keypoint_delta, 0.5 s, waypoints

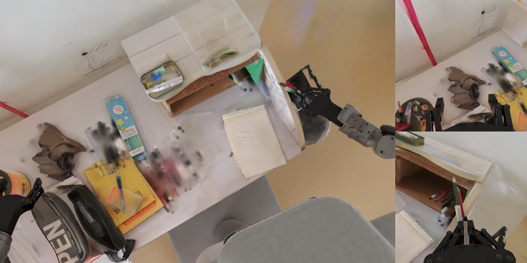R 272 919 285, -79 12 60, 54 -33 78, 6. L -410 838 39, -2 59 81, 100 1 1, 72. Camera 1058, 0 98 19, 100 0 0

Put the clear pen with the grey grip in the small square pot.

R499505500502496504496501494 L500500500496500500505500500
